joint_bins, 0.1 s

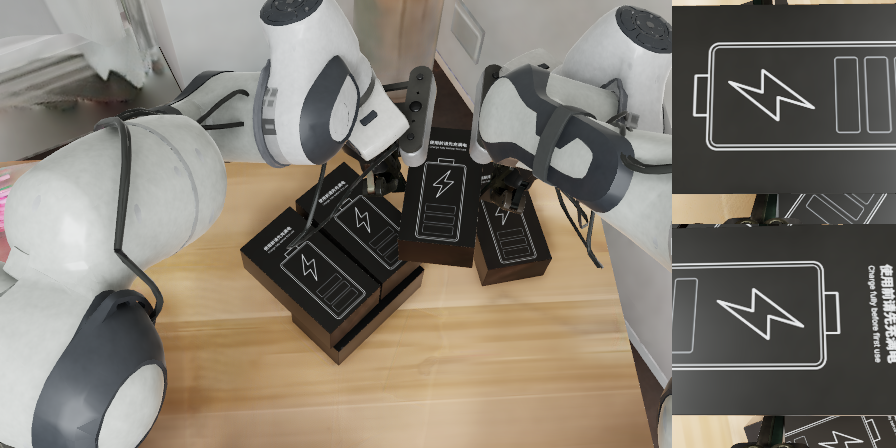R joints 10 8 -5 -124 22 134 -89, 559 -198 203, 5 27 -96, 98 -19 0, 0. L joints -13 27 -17 -101 -16 131 84, 579 -75 198, -7 -36 -93, -98 19 0, 0. Camera 6 18 1166, 47 -1 -88, -2 -100 0

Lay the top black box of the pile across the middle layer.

131 122 131 120 124 135 146 0 132 127 127 127 128 122 141 1
